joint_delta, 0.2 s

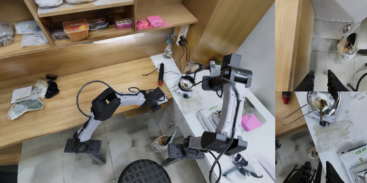R joints -14 77 99 -85 -7 -11, 271 -355 322, 46 1 -89, -2 -100 -3, 20. L joints -57 128 92 -24 -1 7, 289 -142 31, 27 -41 -87, -90 -44 -7, 19. Camera -176 -2 917, 55 0 -84, 4 -100 3

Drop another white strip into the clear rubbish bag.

R500500500500500500499 L644375385451501613499
